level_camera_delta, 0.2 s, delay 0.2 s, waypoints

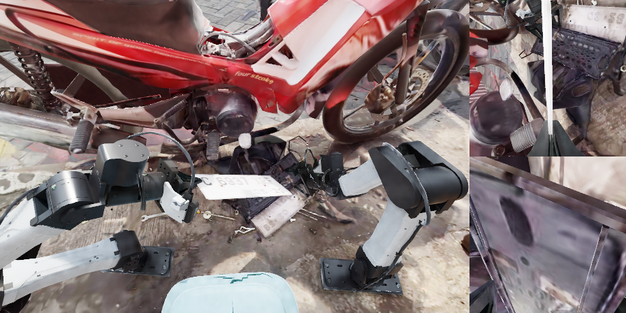R 192 748 394, -57 66 48, 46 75 -48, 76. L -113 460 237, 70 60 39, -33 75 -57, 2. Camera 834, -3 83 56, 100 4 0

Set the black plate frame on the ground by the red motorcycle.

R500500500501500499496 L500496501500499500498
